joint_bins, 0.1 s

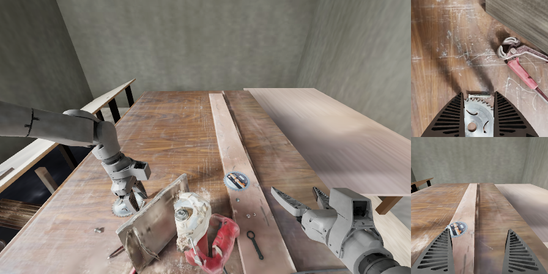R joints -142 4 8 -166 5 -25 8, 220 -247 190, 93 3 -36, 2 -100 -3, 119. L joints -42 65 142 -110 -31 27 -45, 296 281 19, 0 -16 -99, -100 2 0, 65. Base. Camera -116 26 603, 84 0 -54, -1 -100 0

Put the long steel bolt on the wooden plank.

128 128 128 128 128 128 128 253 128 128 128 128 128 128 128 129 128 128 128
